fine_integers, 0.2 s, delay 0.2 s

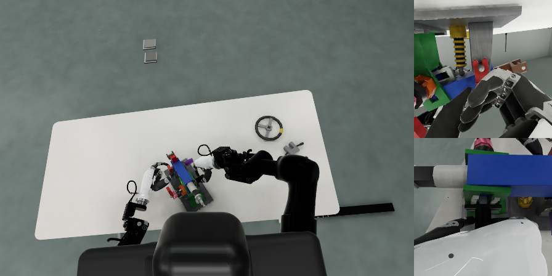R 349 -4 104, -50 41 -77, 84 46 -30, 21, tips -36 125 220, -31 162 204, -40 120 159, -60 125 150, -80 130 142. L 398 118 109, 47 -88 -1, 88 47 4, 39, tips 36 118 224, 31 172 207, 41 123 159, 61 128 151, 82 135 145. Camera 22 -29 1224, 41 -1 -91, -6 -100 -2
34915,-402,10375,-13538,-20377,-898,2118,-3640,12507,21985,-3078,16244,20432,-3956,11995,15865,-6004,12503,15002,-8015,12988,14216,39800,11787,10894,8767,13874,-8068,3855,3613,11779,22420,3062,17234,20726,4096,12272,15919,6134,12783,15105,8172,13455,14457

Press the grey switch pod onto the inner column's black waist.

34914,-399,10377,-13522,-20378,-899,0,-3635,12456,22005,-3087,16160,20426,-3951,11994,15852,-6004,12503,15002,-8010,12985,14204,38671,13805,12976,8768,13868,-8042,4397,3615,11861,22400,3062,17234,20726,4095,12272,15919,6133,12783,15105,8172,13455,14456
